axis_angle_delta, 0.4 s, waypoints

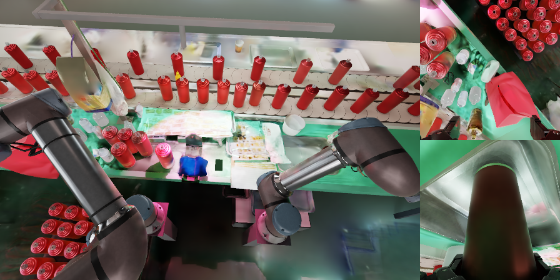R 404 -655 81, 45 71 -54, -84 54 1, 84. L 159 670 519, 30 36 -88, -76 64 0, 87. Camera -171 6 1061, 54 2 -84, 6 -100 1

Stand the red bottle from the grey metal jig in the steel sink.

right position: -0.1 0.0 -0.6; rotation: 1.00 0.08 -0.03 0.4; gripper: 8.8
left position: 0.0 0.0 0.0; rotation: 0.12 -0.21 0.97 0.1
